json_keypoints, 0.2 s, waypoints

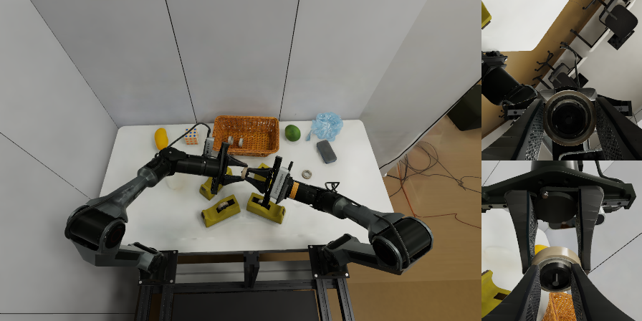R 213 -32 280, 41 91 -2, 65 -28 71, 23. L 225 -5 280, 2 -92 -39, 65 -29 71, 40. Camera -154 -1 974, 52 0 -86, -4 -100 -2
{"right": {"points": [163.2, -141.3, 282.9, 198.7, -26.0, 265.2, 226.7, -38.0, 295.8]}, "left": {"points": [223.3, 104.9, 327.1, 244.8, -14.1, 301.2, 206.1, 3.2, 258.9]}}

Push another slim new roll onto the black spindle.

{"right": {"points": [162.8, -141.0, 282.5, 204.9, -28.5, 272.7, 217.9, -33.9, 286.9]}, "left": {"points": [221.6, 104.1, 328.5, 246.5, -17.4, 308.4, 198.1, 4.1, 256.2]}}
